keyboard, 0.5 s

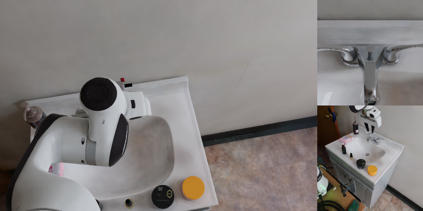R -132 763 337, -5 96 27, 99 0 17, 45. Camera 949, 0 89 45, 100 0 0

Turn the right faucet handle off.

> f1 w1 z40
